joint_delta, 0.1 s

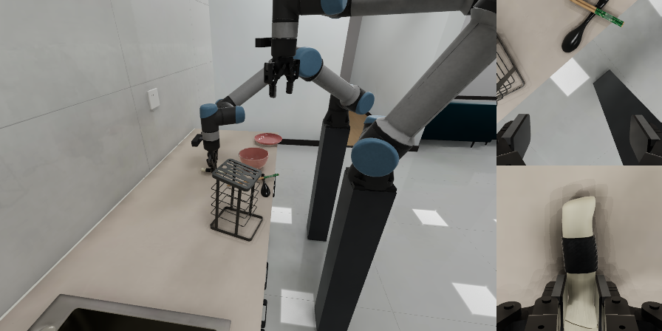R joints -151 -29 62 -122 -90 27, 638 164 399, -1 -1 -100, 3 -100 1, 19. L joints -204 -115 116 -91 -92 18, 336 324 795, -1 -3 -100, -66 -75 2, 69. Camera 328 1123 952, 13 -87 -48, -99 -14 0

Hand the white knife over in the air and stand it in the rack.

R499495481525500499487 L562564515420401504471
